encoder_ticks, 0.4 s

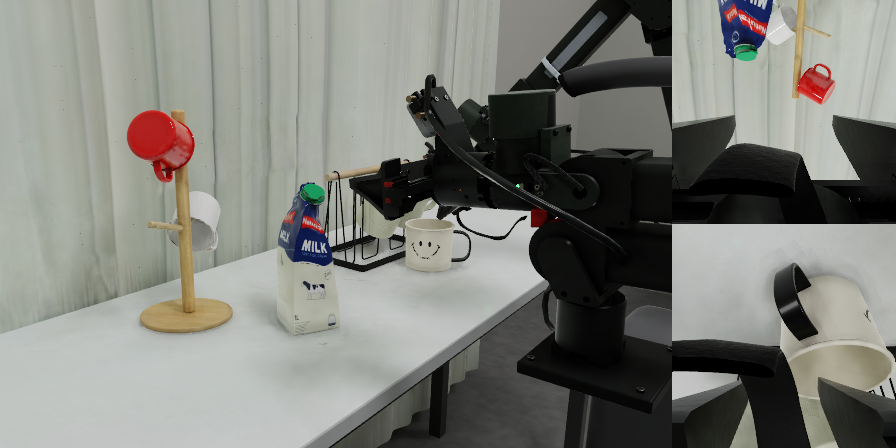R joints 10 108 58 -8 5 8, 430 -198 103, 54 1 -84, -1 100 0, 51. L joints -1 3 0 -1 -2 -1, 246 267 250, 100 2 -8, -3 100 -5, 84. Camera -189 845 374, 64 -73 -24, -75 -66 1
2162,3281,2712,1962,2110,2140,51,2041,2077,2047,2037,2023,2040,84

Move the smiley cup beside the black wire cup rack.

2150,3386,2766,2011,2105,2130,40,2041,2077,2047,2037,2023,2040,84
